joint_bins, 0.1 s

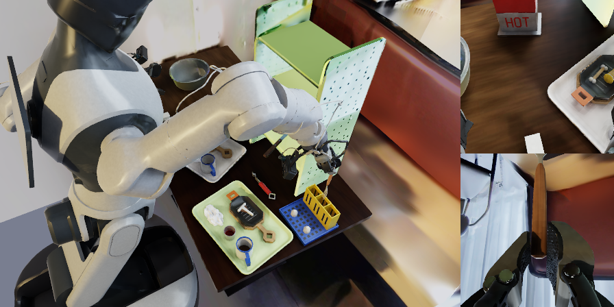R joints -126 70 105 -98 -82 -37 1, 528 -314 247, 43 -27 -86, 49 87 -3, 13. L joints 140 -88 -127 -130 68 -42 0, 255 349 217, 92 -27 -27, -29 -96 -3, 121. Camera -40 -735 1077, 31 57 -76, 88 -47 0

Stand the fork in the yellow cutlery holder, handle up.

124 128 128 129 129 129 131 0 128 128 128 128 128 128 128 255
